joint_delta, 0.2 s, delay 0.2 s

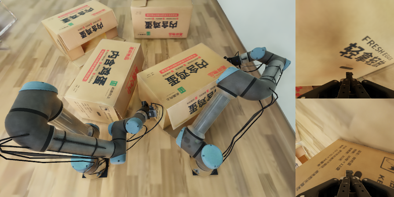R joints 46 -41 50 -64 -47 -185, 706 -591 172, 17 79 -59, -74 -30 -61, 0. L joints 2 -97 145 -161 -44 -172, 341 -15 177, 73 -25 -63, -68 -19 -71, 0. Camera -182 -19 1060, 56 1 -83, -2 -100 -2

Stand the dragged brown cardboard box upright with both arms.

R503477542493507502499 L514541463498499498500
